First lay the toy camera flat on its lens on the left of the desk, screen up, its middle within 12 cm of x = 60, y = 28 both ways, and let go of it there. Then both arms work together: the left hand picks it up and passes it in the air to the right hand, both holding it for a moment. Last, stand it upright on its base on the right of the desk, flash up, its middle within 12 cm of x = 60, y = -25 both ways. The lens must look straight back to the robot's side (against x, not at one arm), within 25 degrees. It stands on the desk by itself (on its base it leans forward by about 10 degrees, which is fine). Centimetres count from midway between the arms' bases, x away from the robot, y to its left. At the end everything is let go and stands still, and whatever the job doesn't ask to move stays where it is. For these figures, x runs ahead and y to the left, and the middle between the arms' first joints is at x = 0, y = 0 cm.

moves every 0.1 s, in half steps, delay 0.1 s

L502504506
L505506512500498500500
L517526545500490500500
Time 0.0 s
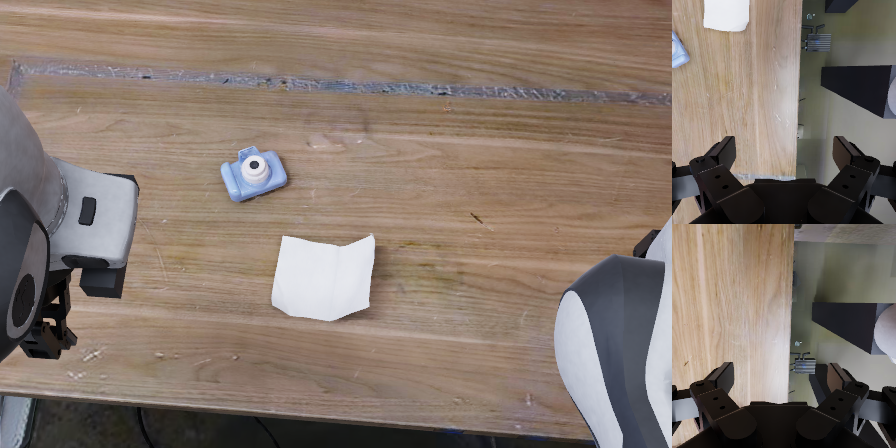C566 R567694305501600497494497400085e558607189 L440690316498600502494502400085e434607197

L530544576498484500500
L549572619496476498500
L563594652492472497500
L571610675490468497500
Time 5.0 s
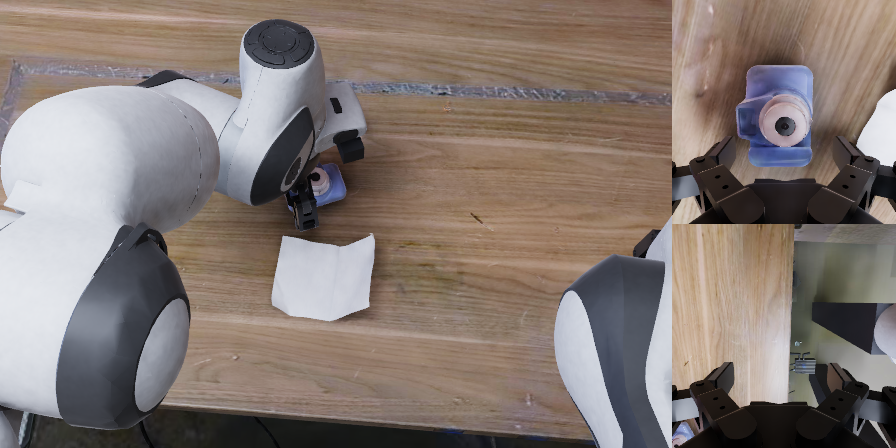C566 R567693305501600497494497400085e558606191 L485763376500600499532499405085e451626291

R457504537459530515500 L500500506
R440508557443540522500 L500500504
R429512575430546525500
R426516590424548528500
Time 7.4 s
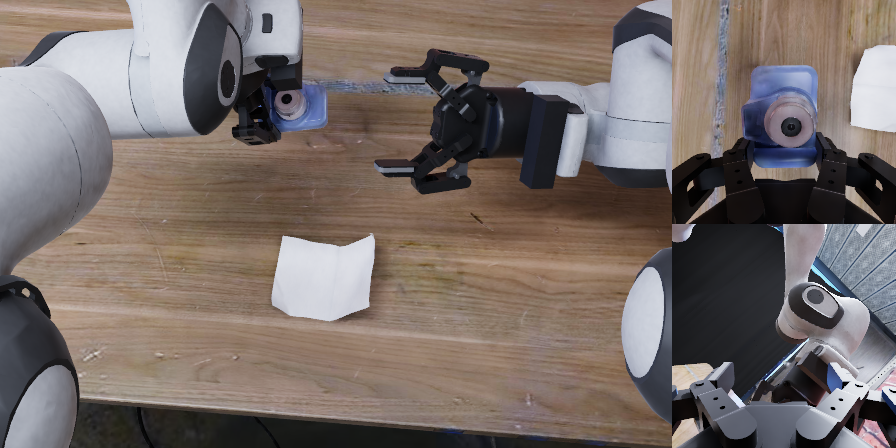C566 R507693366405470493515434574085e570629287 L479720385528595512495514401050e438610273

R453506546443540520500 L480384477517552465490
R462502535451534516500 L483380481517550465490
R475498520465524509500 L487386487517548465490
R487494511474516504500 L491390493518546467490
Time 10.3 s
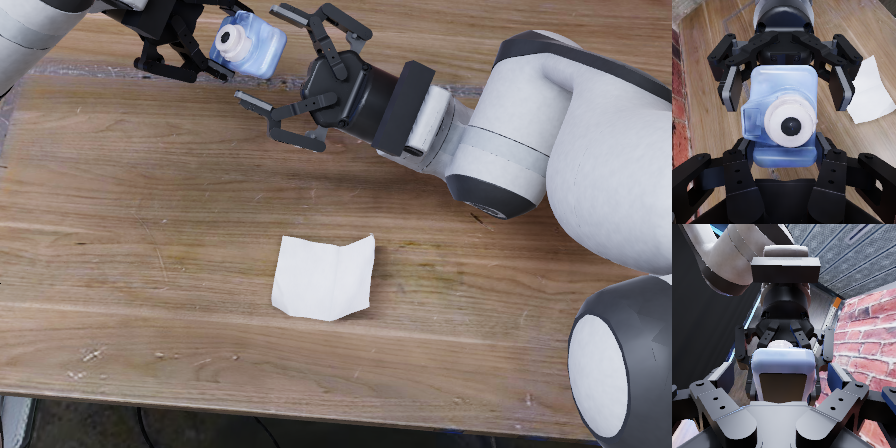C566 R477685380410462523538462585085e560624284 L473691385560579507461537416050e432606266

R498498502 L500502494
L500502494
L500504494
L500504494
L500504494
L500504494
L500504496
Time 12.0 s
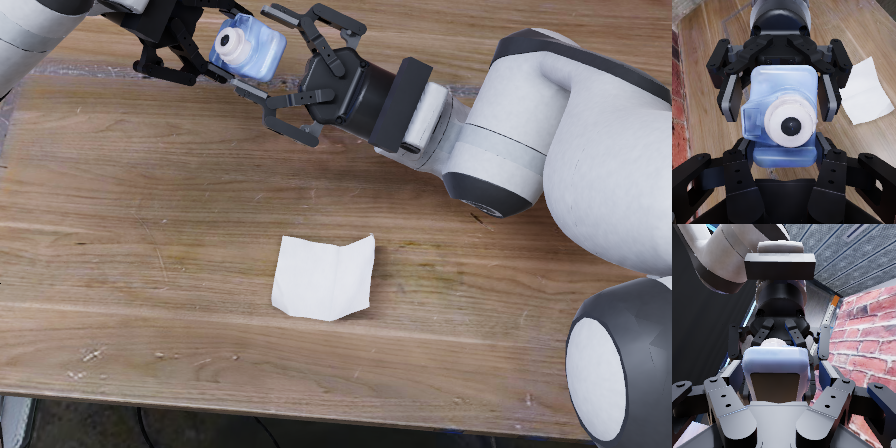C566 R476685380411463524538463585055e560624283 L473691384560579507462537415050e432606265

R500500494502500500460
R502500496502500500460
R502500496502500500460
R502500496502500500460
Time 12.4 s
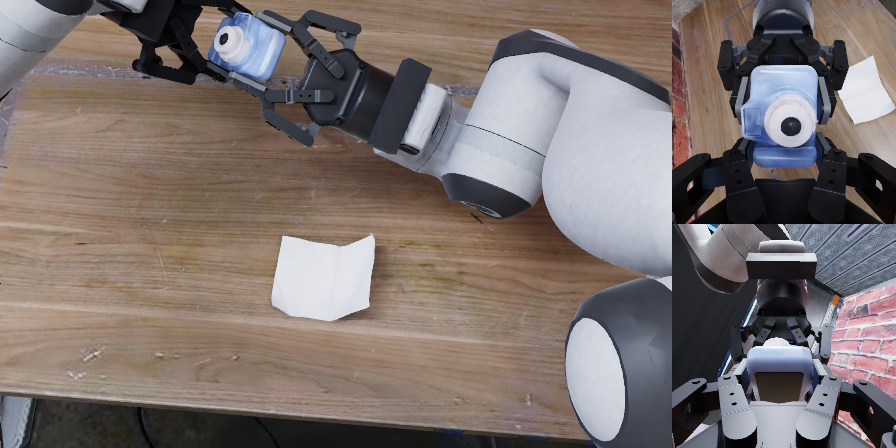C566 R476685380410463524538463585054e560624283 L473691384560579507462537415050e432606265

R502500496 L494498498500502500536
R502500496 L486494499500502500536
R502500496 L456480499500502500536
R502500496 L426466498500500500527
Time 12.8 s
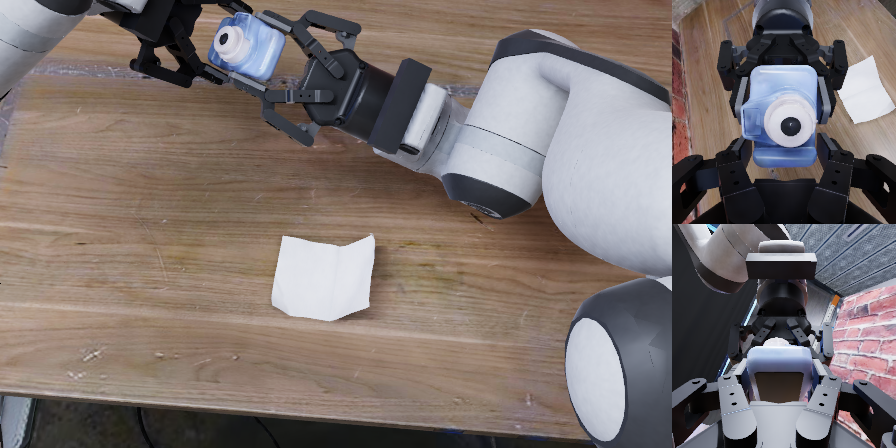C566 R476685380410463524538463585054e560624283 L472691384560579507461537416071e432606264

R498508494512498497490 L400450499500500500514
R496514494520494495490 L386442502
R487532493539486487490 L394444506
R479548492555478482490 L406452509
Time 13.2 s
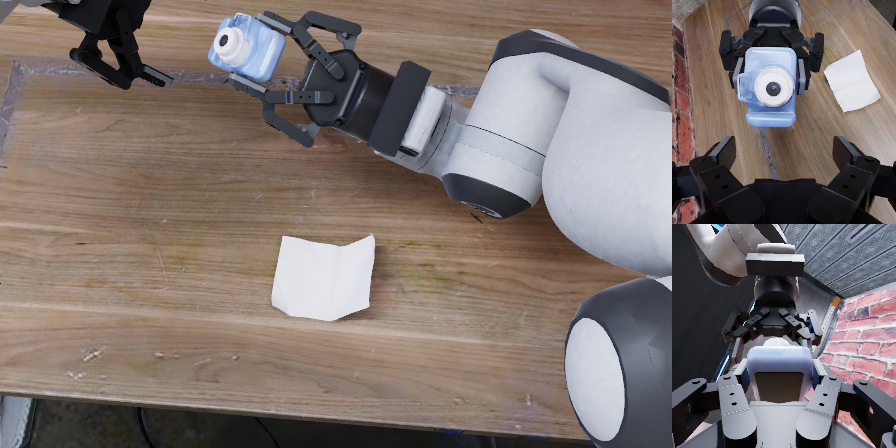C566 R476686379409464522537456582054e559625284 L457683383561579508462538416085e430605262

R474562498569472479490 L432474509496500504500
R468574506577468478490 L452494508494500504500
R465584511581466478490 L464518505490498505500
R465590511583466478490 L466534501486498507500
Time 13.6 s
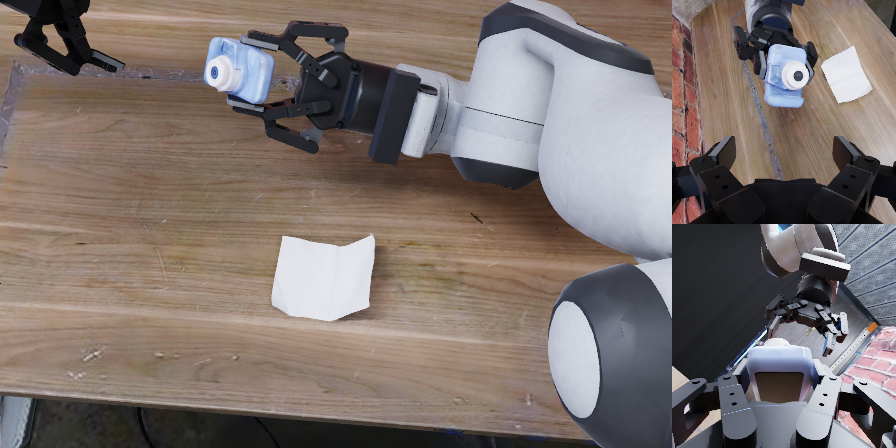C566 R473692376403474500519426564054e558630289 L450680383562578509464539415085e429605261

R465590509583464478490 L462548501484494507500
R466590507582464476490 L458560499480492507500
R470588506582464476490 L456566499480490505500
R473588508582464474490 L456568501478488506500
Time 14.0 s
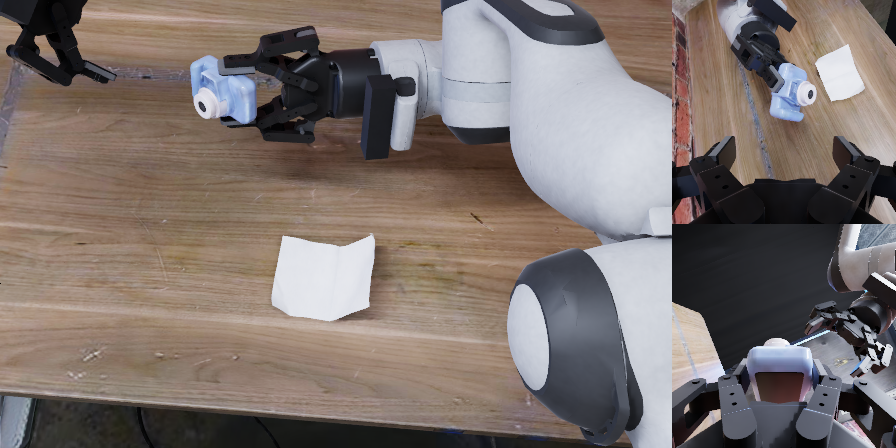C566 R468702376403493478501404530054e553638294 L447684381561579507466534412085e428605262

R473592508582466474490 L454568503480488507500
R473594510582468472490 L454566503480488507500
R473596510582468472490 L456566505480488507500
R475596510582468470490 L456566505480488507500
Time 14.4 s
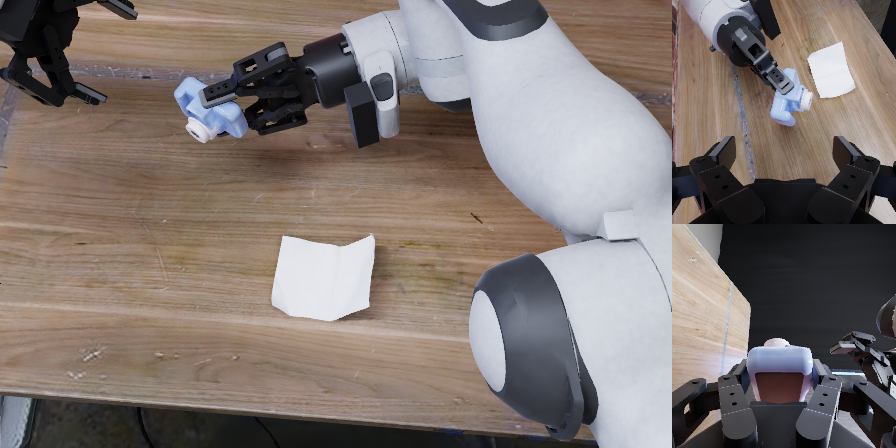C566 R463712375408518466486402487054e547642295 L443692379561579504471527408085e426606264

R477596510582468470490 L456568505481488509500
R479596510580468470490 L454568505481488509500
R480594507580468468490 L454568505481486509500
R484588505582468468490 L454568507483486509500
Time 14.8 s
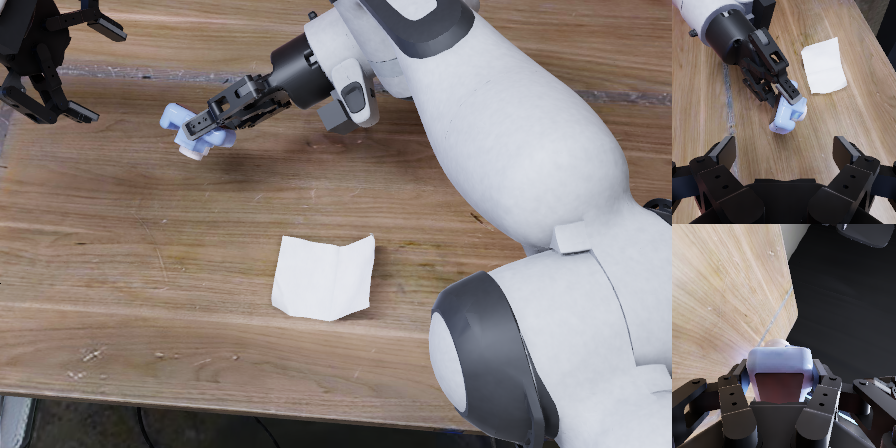C566 R458724376417545467477419447054e540642293 L439699378561579500475519405085e424608267

R486582503582468468490 L454570507483486509500
R490578495582468468490 L454570505483488509500
R493576488580470466490 L454572505481488509500
R497576484578470466490 L454572505481488509500
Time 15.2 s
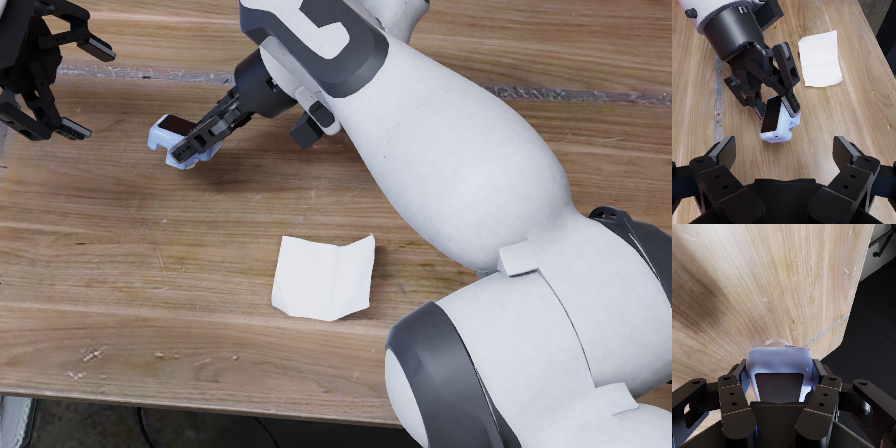C566 R453735379428567482477453415054e533639289 L435706376560580498481512403085e422609269

R501574482570472469490 L456570507483488509500
R505570482564472471490 L458568507483488509500
R509568485550476474490 L469566508485490509500
R511568489539480479490 L479564508487492509500
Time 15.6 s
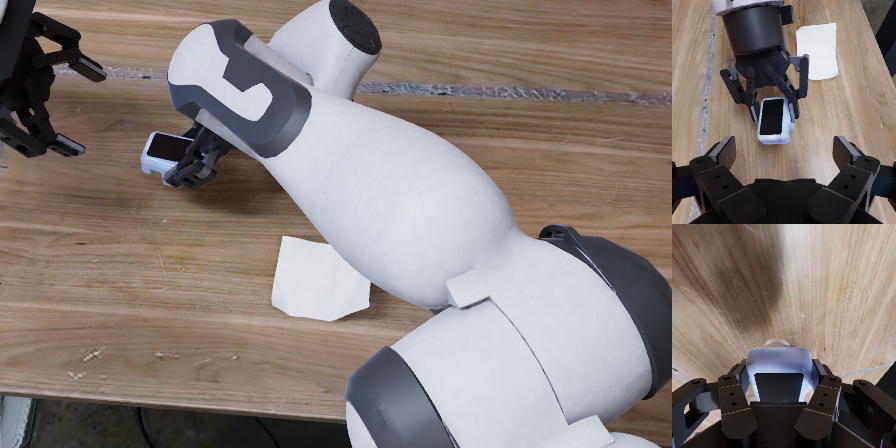C566 R450744378439579501483488402054e527636284 L431713375560580496486506401085e421611272

R511562491525486484490 L493558509489494509500
R512560495515490491490 L505554508491494511500
R508558497508492493490 L517548509493496511500
R502560500504494498490 L525544510493498511500
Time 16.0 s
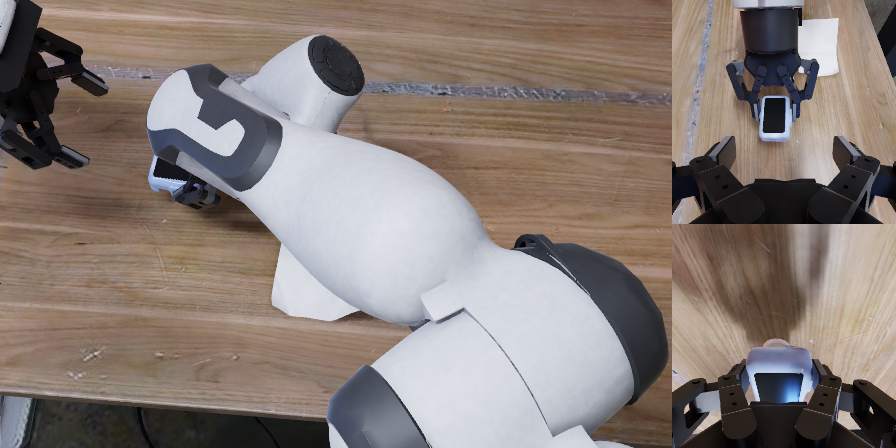C566 R452750376444582507486499401054e524636283 L432718374560580495488503401085e420612274

R498558504 L531540510495498508500
R496554506 L531540512495498508500
R494544506 L531540512497498508500
R493534511 L531540512496498506500
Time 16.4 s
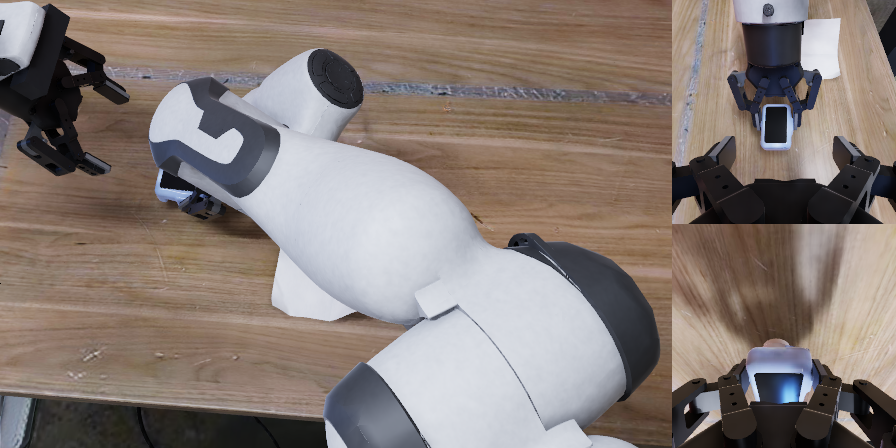C566 R453755375445583506487499401054e524637283 L438721374559580494488501401085e422612274

R491528511 L529542512496498506500
R491524513 L527546514496496504500
R489524513 L519556517498496504500
R489524511 L515566517498496504500
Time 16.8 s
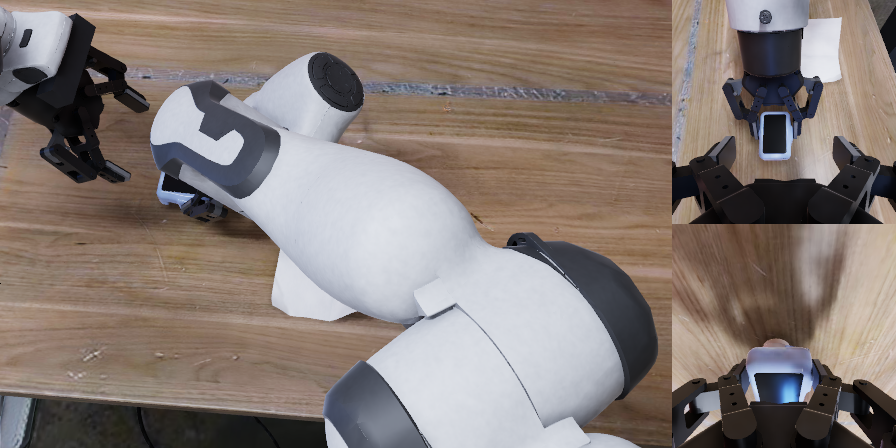C566 R453756375445583506487499401054e524638284 L443724373558581493487501401085e423613275

R489522511502498502531 L509572519498494502500
R489522511502498502531 L507576520
R493516511502498502531 L505574520
R497510510502498502525 L503574520
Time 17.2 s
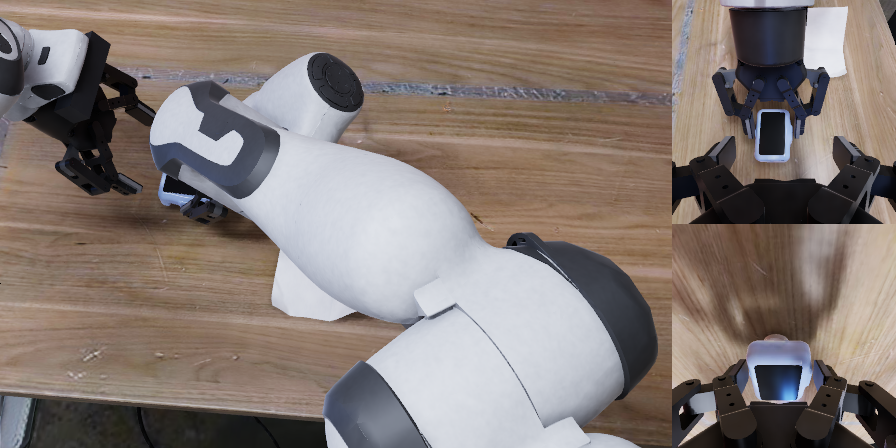C566 R453756375445583507487499401072e524638284 L444732373557582493488500401085e422614278

R511490507502496502513 L503568520
R525468506 L502564522
R538446501 L502554522
R552432492 L502548522
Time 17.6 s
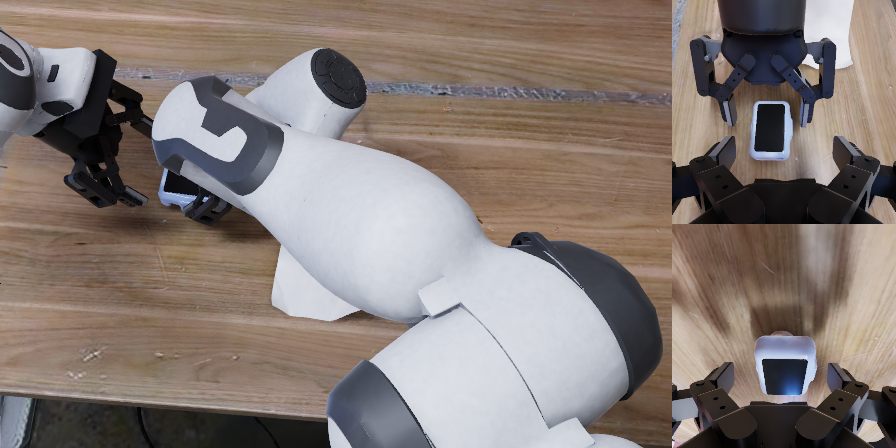C566 R454752378445583509486501401085e525636283 L444739372557582493489499401085e421617281

R553436482496494500500 L504536522
R552444476496492498500 L504530522
R540468475496492498500 L504524522
R528488476496492496500 L504522522
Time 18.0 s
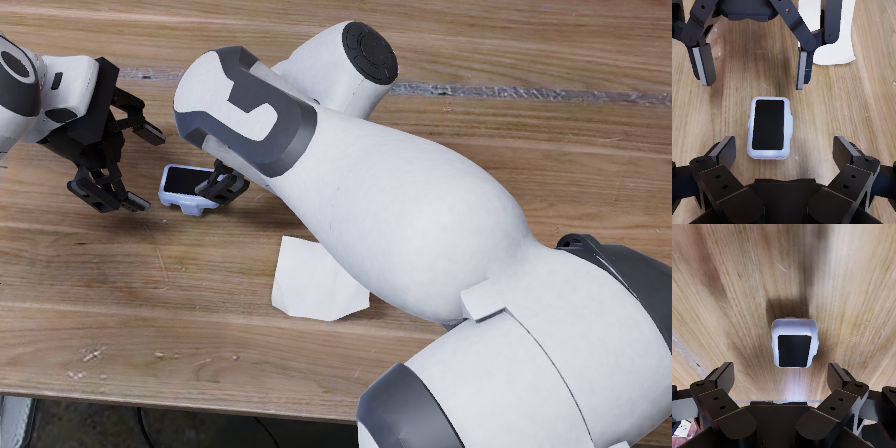C566 R460740378443582510485501401085e529629280 L444741372558581493489499401085e421618282

R518506479496492496500 L502522522
R513516481498492494500 L502522522
R509518485498492494500 L501520520
R509516487498492496500 L501516520
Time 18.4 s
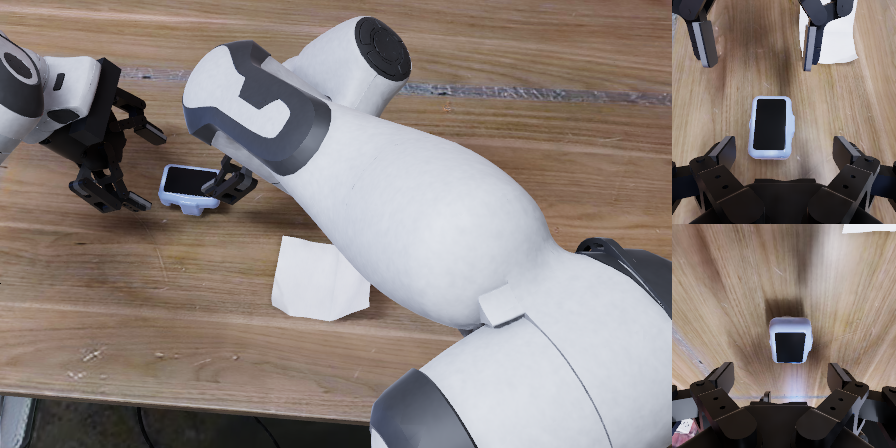C566 R462739377443582509485500401085e531627278 L444742373557582493489499401085e421618283

R507514489498492496500 L501514520
R507512489498492496500 L501512518
R507512489498492496500 L499510516
R507512489498492496500 L499508516
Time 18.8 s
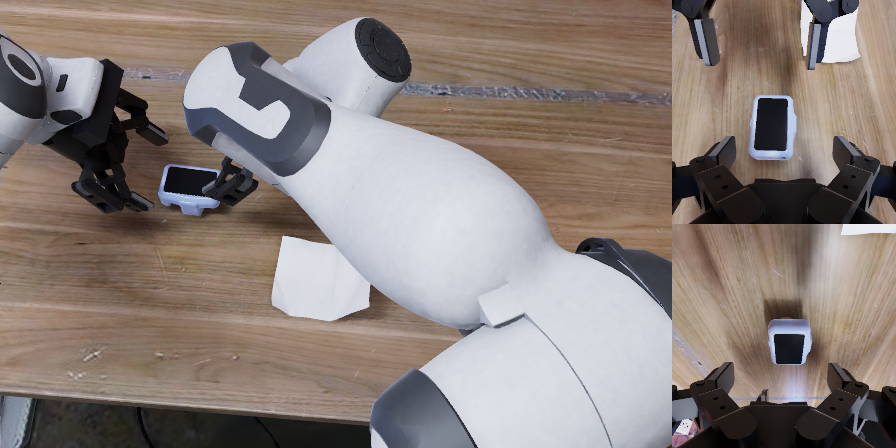C566 R462739377443582509485500401085e531627278 L444743373557582493489500401085e421619283

R507512489498492496500 L499506514
R507512489498492496500 L499506510
R505512492498492496500 L496504506
R504508496 L496502504
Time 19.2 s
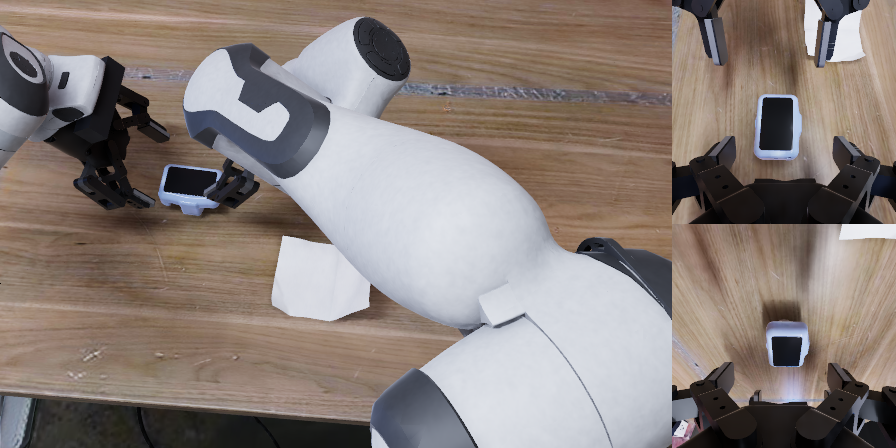C566 R462740376444583507488500401085e531627278 L444744375557582494489500401085e420620284

R502506498 L496502504
R500504500 L496502502
L496502502
L496502502
L496502502
L496502502
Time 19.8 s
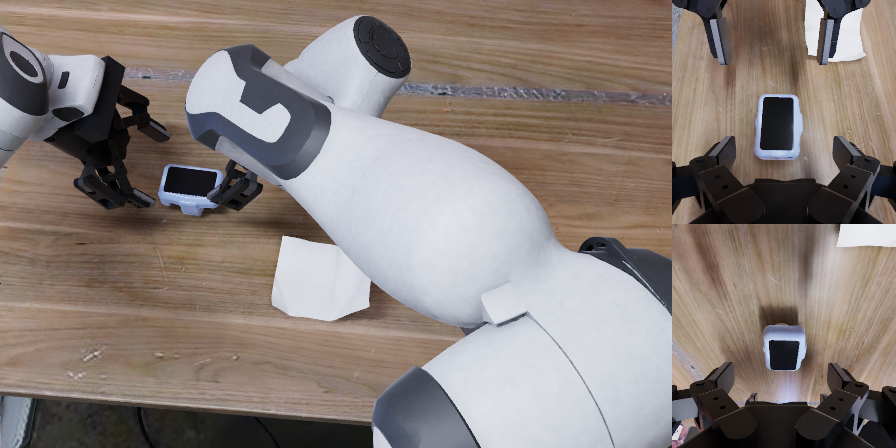C566 R463741375444583506489500401085e531627279 L444744375557582494489500401085e420620284

hold
R498502502
R496502502
R496502502
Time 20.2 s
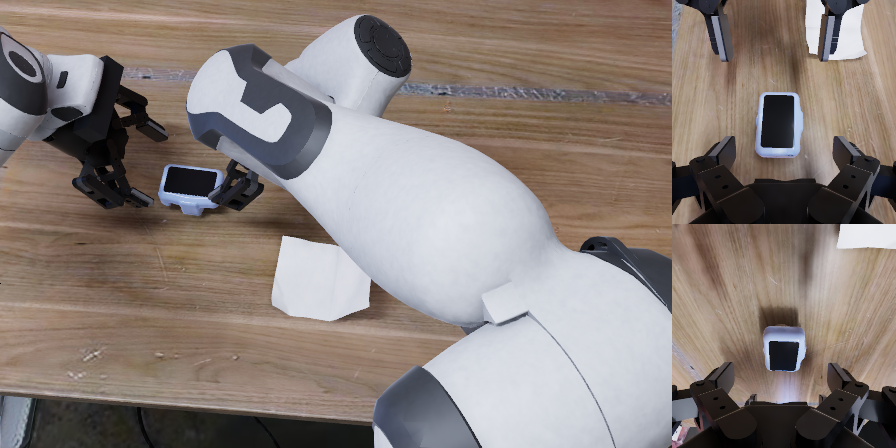C566 R463741375445583506489500401085e531627279 L444744375557582494489500401085e420620285

R496502502
R496502502
R498502502
R498502502 L502504502
R498502502 L504510504500502500500
R498502504 L509528507
R498502504 L513548511500504500500
R498502504 L511564511
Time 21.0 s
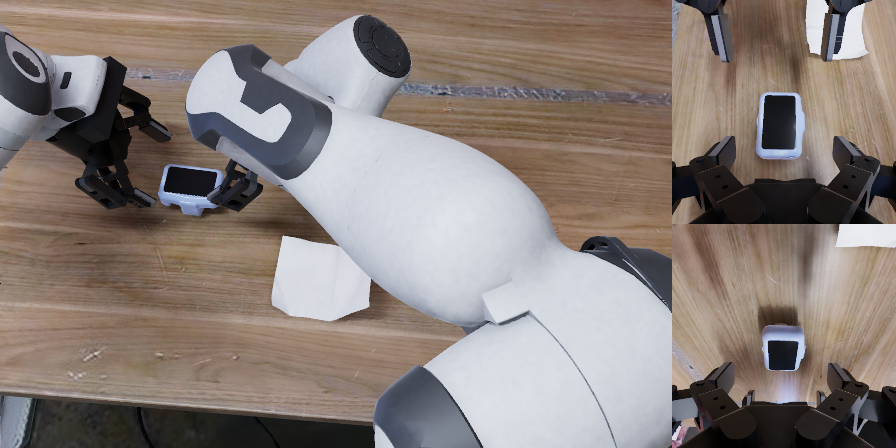C566 R463741375444583506489500401085e531627279 L445746376557582493488500401085e420622287

R498502504 L509576511
R498502504 L503572510
R498502504 L501562508
R498502504 L499540508
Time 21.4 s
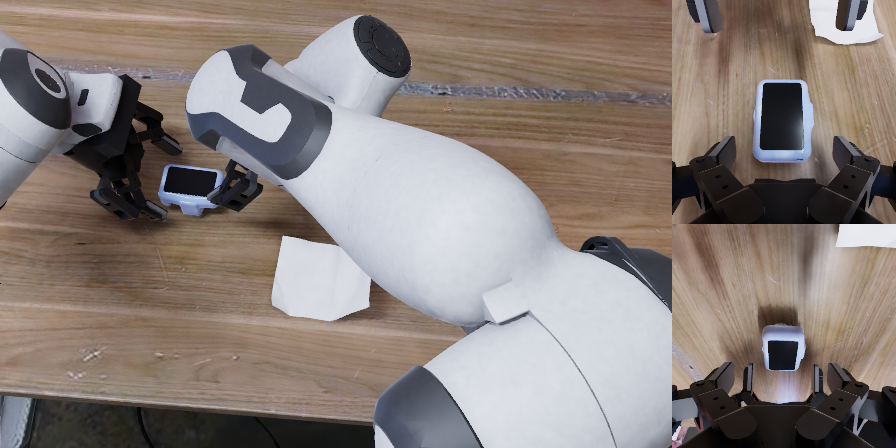C566 R463741375444583506489500401085e531627279 L446757376557582492487499401085e419627291

R498502504 L499520508
R498502504 L499504508
R498502502 L498496506
R502500502 L498494504
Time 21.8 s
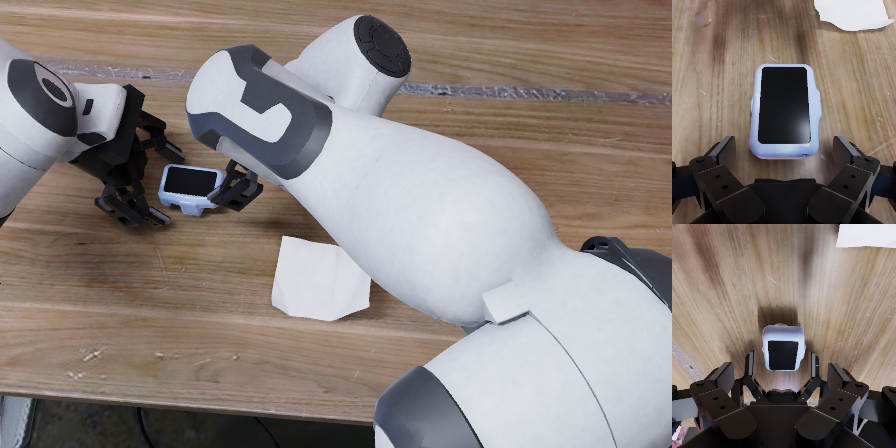C566 R463741375444583506489500401085e531627279 L446761377558581492487499401085e418630294

R506496504 L498496502
R522484502 L500496502500500502460
R538470499 L500496502500500502460
R562452493504498502500 L500496500500500502460
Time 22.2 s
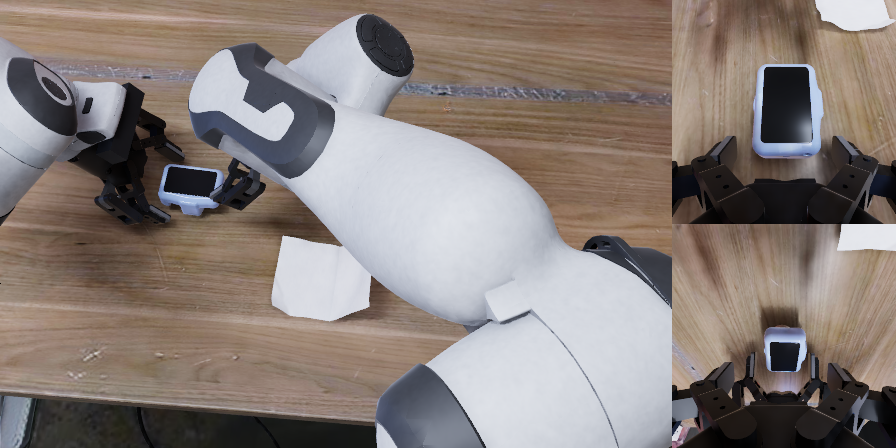C566 R465741376445583506489500401085e533626279 L446760377557581492487500401067e419630294

R581432486506496502500 L500498500500500502460
R608416472514492503500 L498498500500500502460
R627408458518488503500 L498498500500500502460
R633410448522484502500 L498490498500500502460
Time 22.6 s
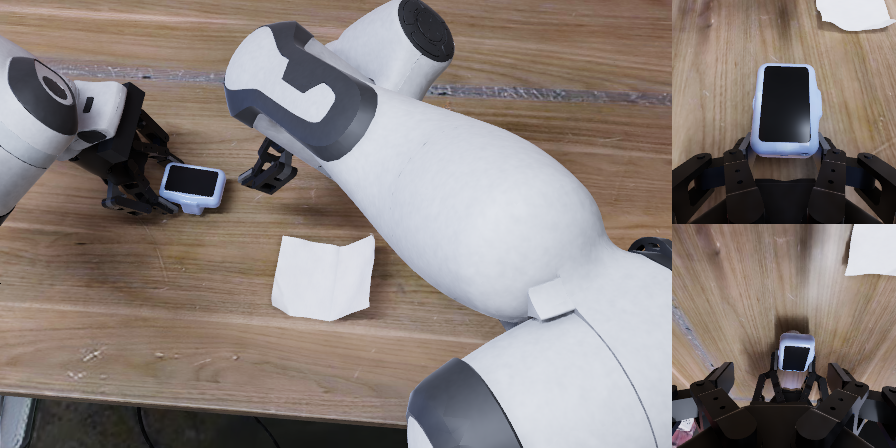C566 R477733379444582510491506401085e539621276 L446760377557582492487500401049e419630294

R628416442524484504500 L498482498500500502460
R618424441526484504500 L500456498
R610430442529484506500 L500430496
R604434442529484508500 L521398490490498501490
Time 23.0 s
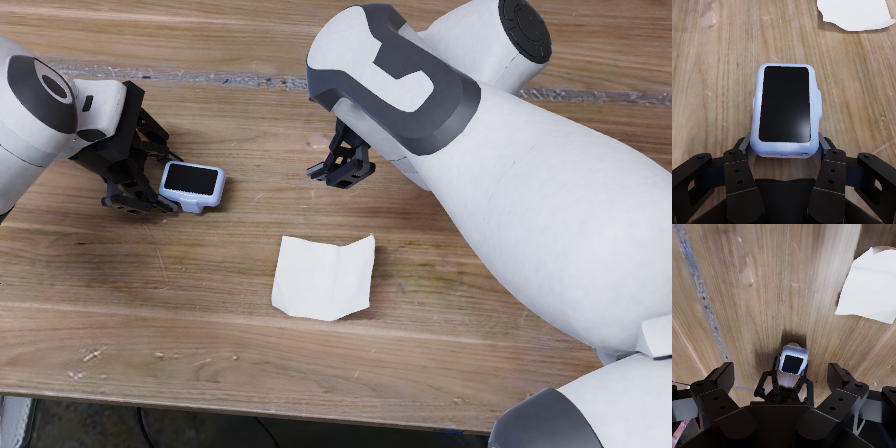C566 R496722375443581516501520402085e547612267 L446759378557582493487501401049e419628293

R604436446529486508500 L543374481478494500490
R604434448529486508500 L588366473456488501490
R605434450529486508500 L622370467440486502490
R599434451529486510500 L650390463424484506490
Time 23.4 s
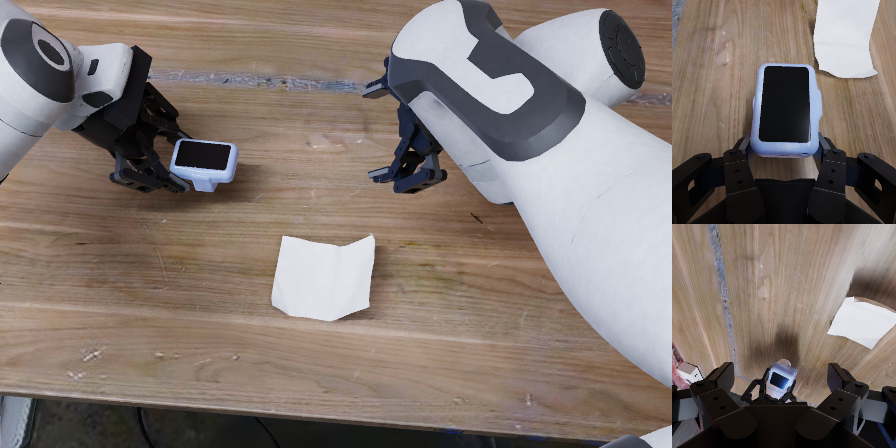C566 R512715372441578522509534406085e554607258 L457741377561577484493485401049e424625290

R593434453529486510500 L662412462416482508490
R577442456525488510500 L662428464412482509490
R563448459521492508500 L660442470412482507490
R540460465517494509500 L651450479416482504490
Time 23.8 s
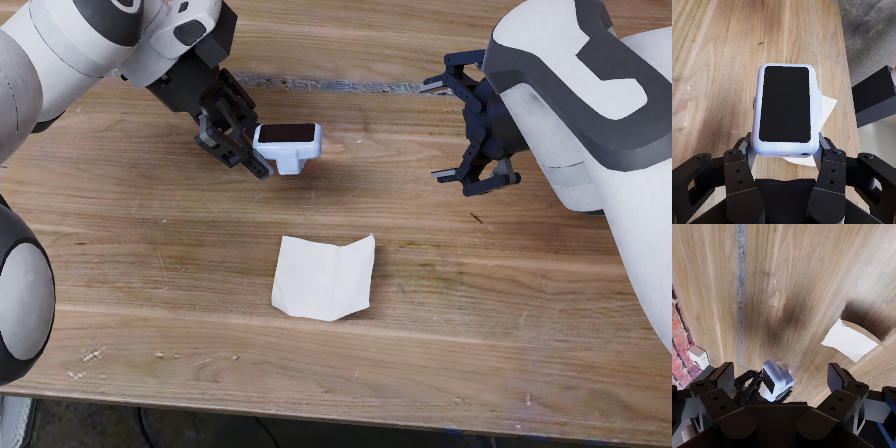C566 R527708369438574526516545412085e558604251 L485727371563566459502446416049e431627293

R524470468513496509500 L645450487420480500490
R508478473509498509500 L620456493432482499490
R500484476507500508500 L594458497442484498490
R496484478505502508500 L558466500458490499490
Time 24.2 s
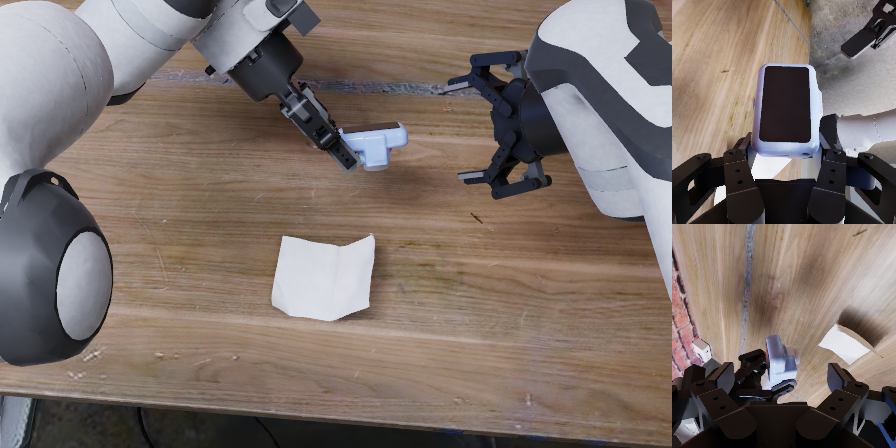C566 R530706367437573527518548414085e560603248 L507722368567549445509420440049e436635300

R495484480505502508500 L532470500472494500490
R491488483505502508500 L510474501482496501490
R487492485505502508500 L502476500488498501490
R475508490505502508500 L498478498490498501490
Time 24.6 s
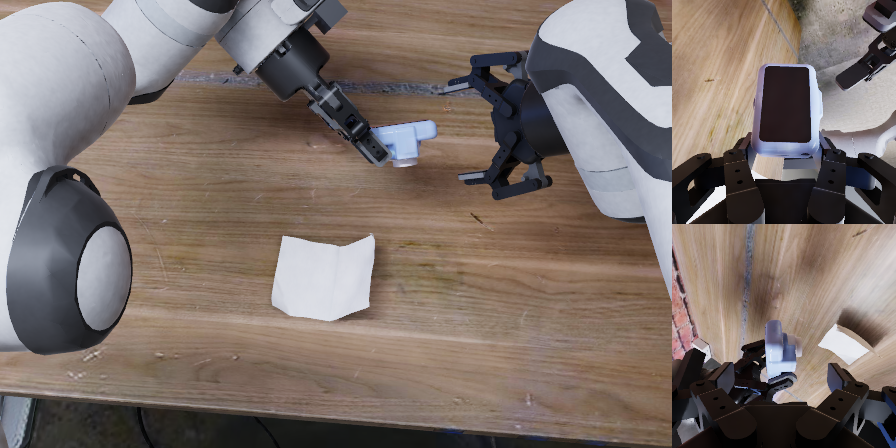C566 R530706367437573527518548414085e560603248 L511721369569544442510415448049e438639303

R462522497505502508500 L498478496492500501490
R448538504504502506500 L498480496492500501490
R445552512504504504500 L498480496492500501490
R445560520 L498480496492500501490
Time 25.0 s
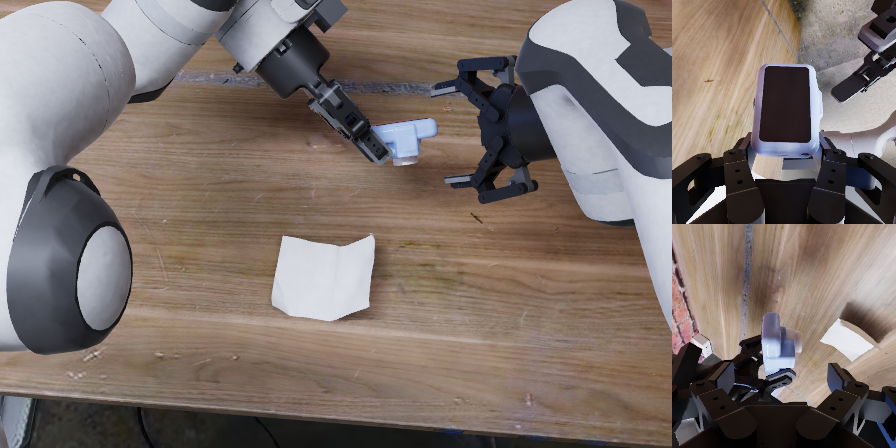C566 R525709367435571528517549414085e559603250 L511720369569544442510415448049e438639303

R450560524 L498482496492500501490
R460548525 L498482496492500501490
R470534528504504502500 L498484498494500500490
R482520525504504504500 L498486498
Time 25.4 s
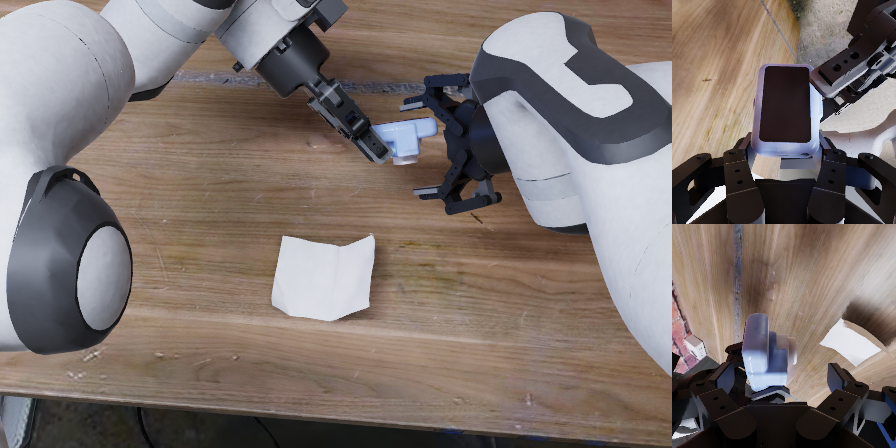C566 R518717368435572527518548414085e557605255 L511719368569543442510415449048e438639303

R490510523504504504500 L498488498
R493504519506504504500 L498490498
R493500515506504504500 L496494498
R495500512506504504500 L494498500
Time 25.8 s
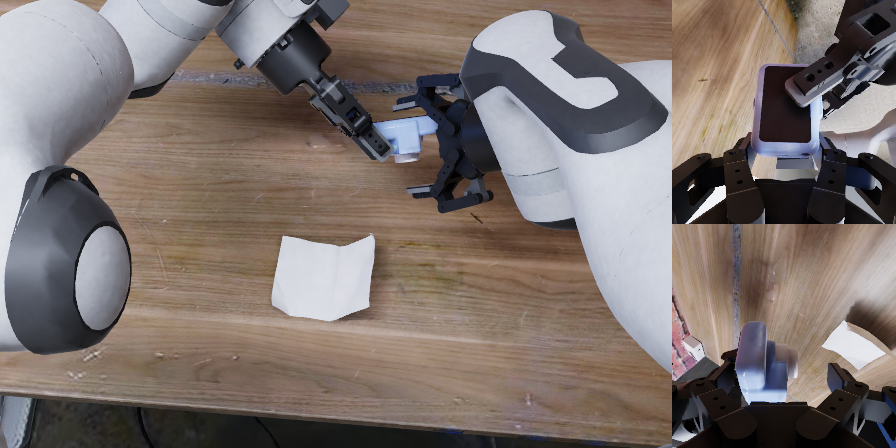C566 R517718369435571527518548414085e556606257 L512718368569542441511414451048e438639303

R495500512504506502500 L496502498
R495500512504506502500 L496502498
R495500512504506502500
R495500512504506502500
R495500510504506502500
R495502510504506502500
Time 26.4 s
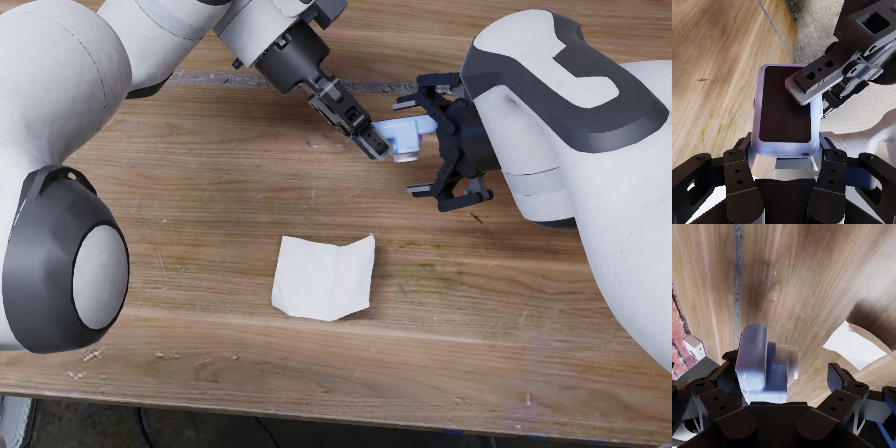C566 R517718370435571528517549414085e556606257 L511718368569542441510413451048e437639303

R495502508
R497502508
R496502506
R496502506
R496502506
R497500510502502502460
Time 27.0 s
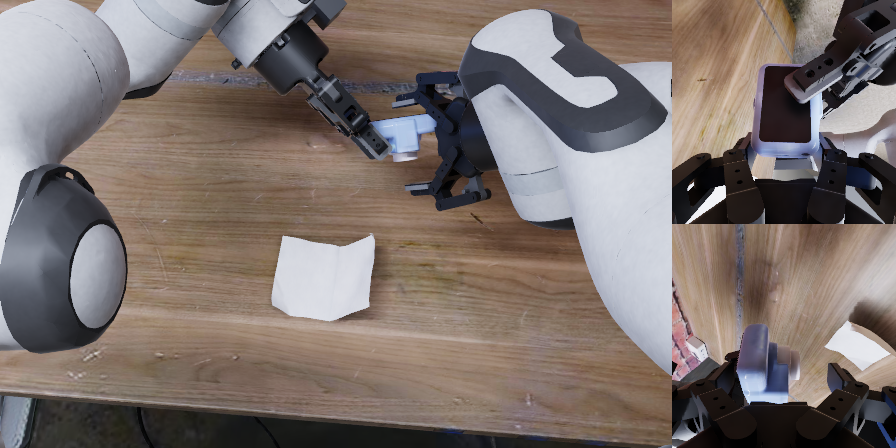C566 R517718370435571528517549414085e556606257 L511718368569541441510413451048e437639303

R495498514502502502460
R495498516502502502460
R497498516502502502460
R497500514502502502460
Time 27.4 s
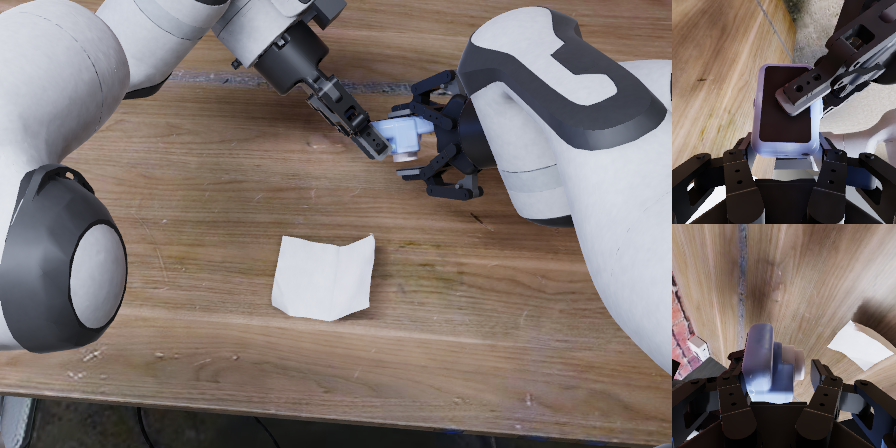C566 R517717371435570529516550415046e556606257 L511718368569542441510413451048e437639303

R499502510500502500460
R499502510500502500460
R499502510500502500460
R499502510
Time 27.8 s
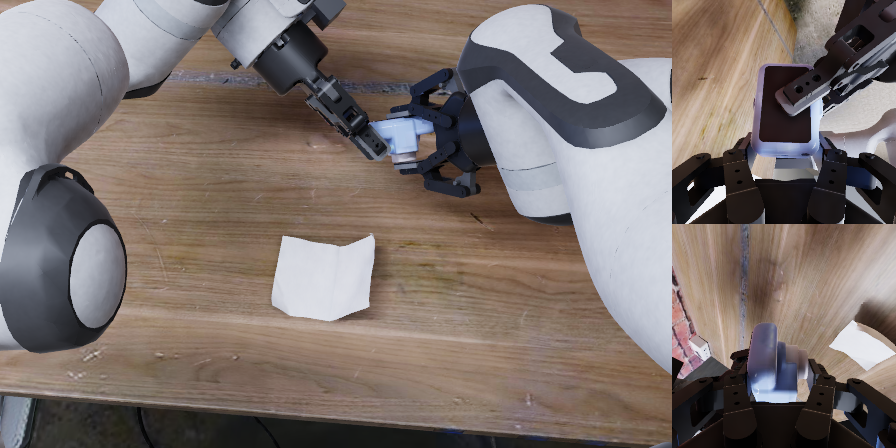C566 R516717371435570529516550415046e556606258 L511718368569542441510413451048e437640303

R499502510
R499502508
R501502508
R501502508 L504500498
R503502508 L504500498
R503502508 L498498500500500500537
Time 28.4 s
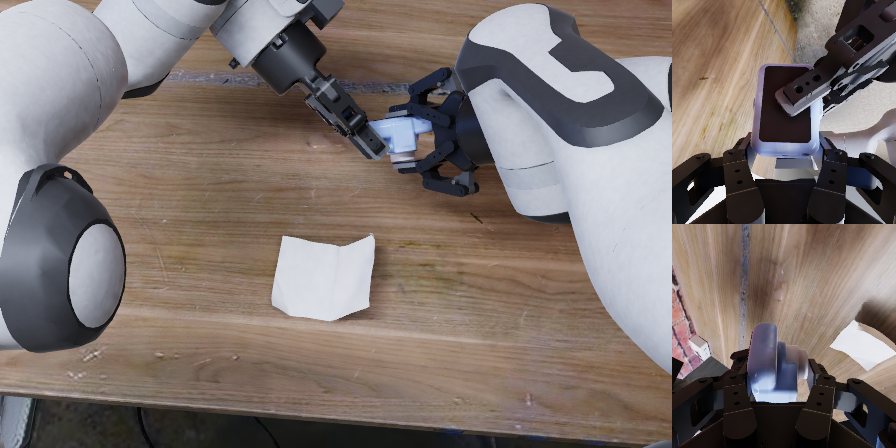C566 R516717372435570529516550415046e555606258 L510718368569542441511413451048e437640303

R503502508 L494496502500500500537
R502502506 L469484512500500500537
R502502504 L443474522500500500528
R504502498 L414460536500500500516
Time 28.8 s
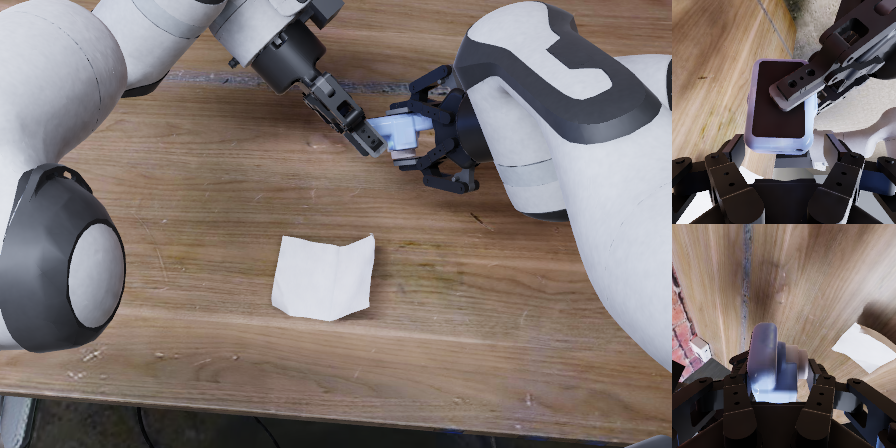C566 R516717373436571529516550415046e555607259 L509717369569542440510413451082e435640303

R508502493 L395454548
R525512492494504502490 L390456552
R543524491490506503490 L394460554
R569540487482510503490 L415472546
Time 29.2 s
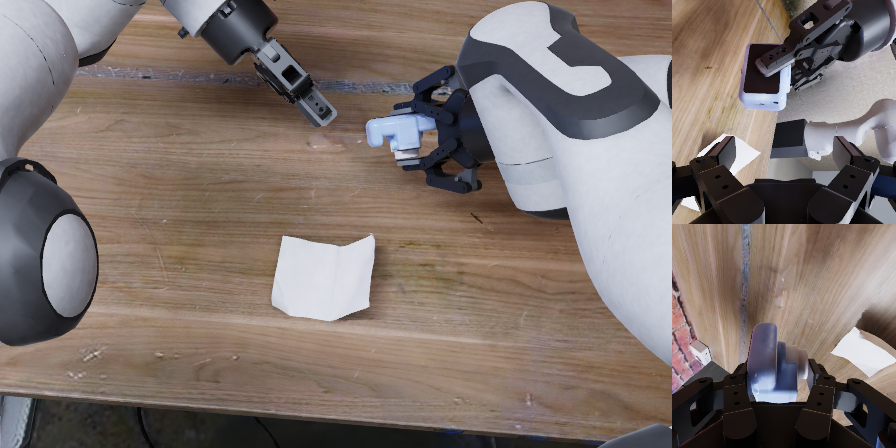C566 R519720374437571530515549414046e555608261 L493708374569542440510413451085e431641303

R587552484478512504490 L435482541
R597560481474512506490 L460494531
R601562480472510506490 L478500522
R601562480470508504490 L491504515
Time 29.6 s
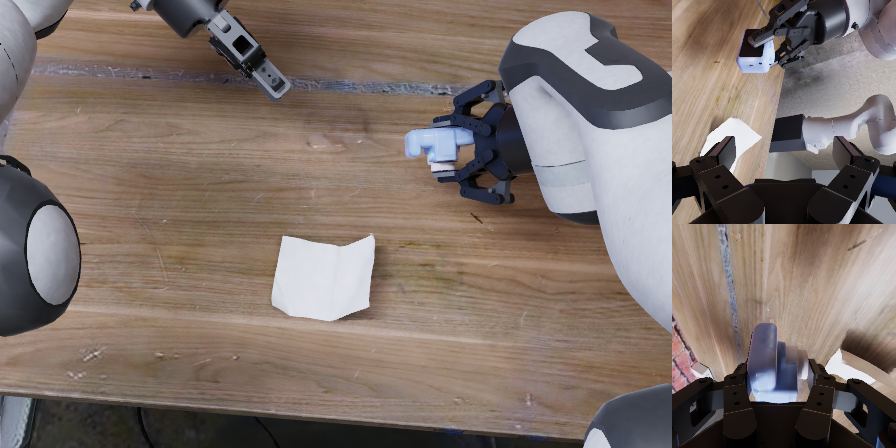C566 R533729373438574528506540409046e557610265 L485705378569541441510413451085e427644305

R599560481470508504490 L495506510
R595560481470508504490 L497504508
R593560481472510504490 L497504508
R585556482472508506490 L496504506
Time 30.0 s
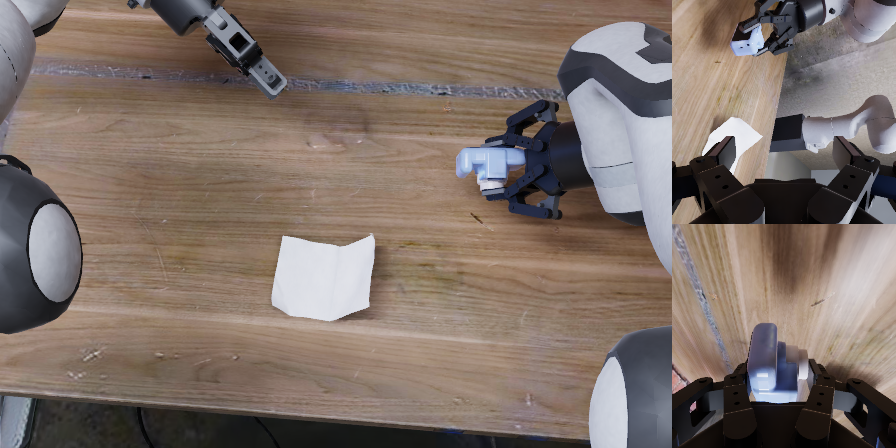C566 R549740372440576523499528404046e561615272 L484705379569541441510413451085e427645305

R579554480474506506490 L498504506
R561550481478504506490 L498504506
R547548482482502505490 L498504506
R527542484486500505490 L498504506
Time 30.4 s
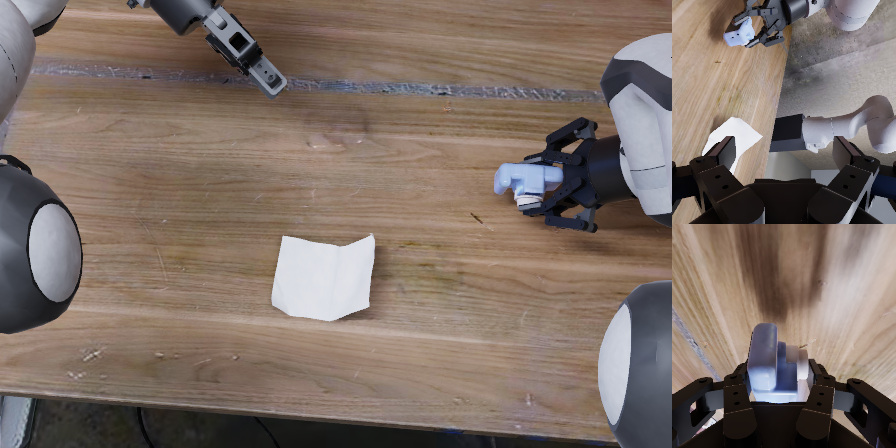C566 R560749372441578520493520402046e564620279 L484705379569541441510413451085e427645305

R513538483488498505490 L498504506
R503532484490496505490 L498504506
R497528486492496505490 L498504504
R495520486494496506490
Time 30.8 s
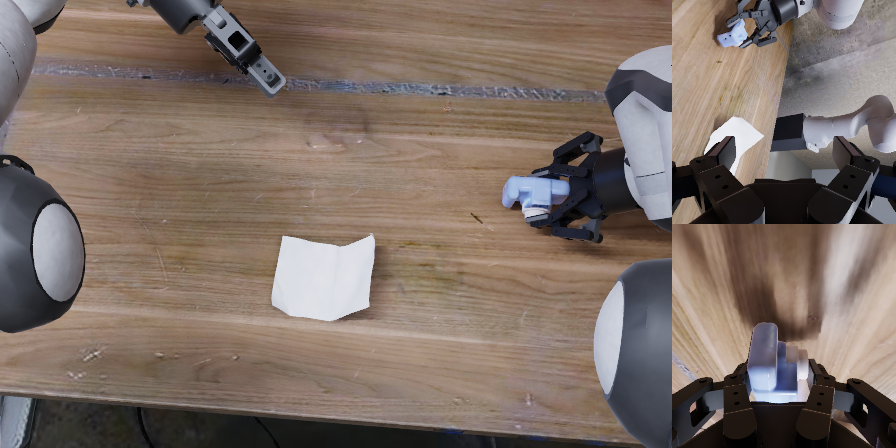C566 R563757371441579517493516402046e565624283 L484706379569542440510413451085e427646306

R495514488496496506490
R495508486498496506490
R495508486498496506490
R495508484498496504490
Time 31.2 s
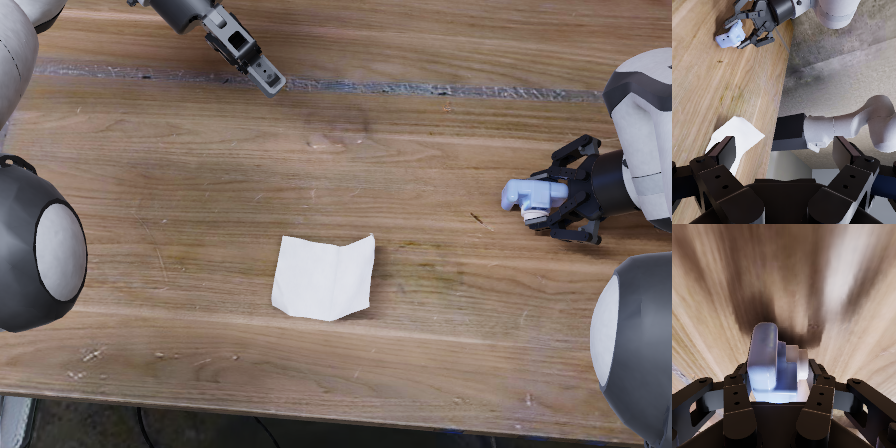C566 R563758372441579517493516402046e565625284 L484706379569542440510413451085e428646306

R495508484498496504490
R495508484498496504490
R495508484498496504490
R495506484498496504539
R495506484498496504539
R495506484498496504539
R495504486498496504532
